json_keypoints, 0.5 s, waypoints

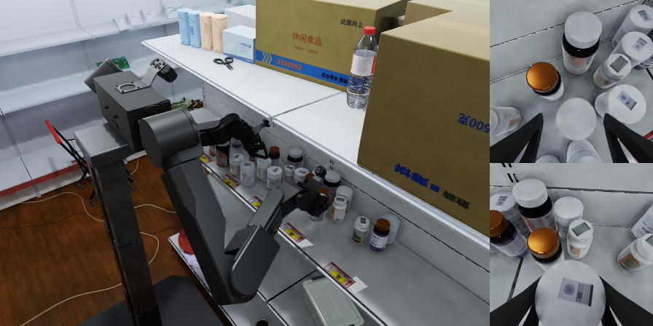R 420 -338 106, 79 4 -61, 6 -100 1, 53. L 448 -15 120, 59 -26 -77, -39 -92 2, 65. Camera -298 -921 870, 49 67 -56, 81 -59 0
{"right": {"points": [325.3, -342.4, 179.3, 418.3, -301.3, 105.9, 422.4, -374.0, 106.5]}, "left": {"points": [377.6, 17.3, 211.9, 431.4, -53.4, 120.8, 464.5, 24.3, 119.2]}}

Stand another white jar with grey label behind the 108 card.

{"right": {"points": [308.8, -205.9, 168.2, 396.5, -165.2, 95.3, 404.9, -196.3, 95.1]}, "left": {"points": [453.4, 192.6, 221.7, 477.1, 108.5, 128.9, 537.2, 169.4, 128.5]}}
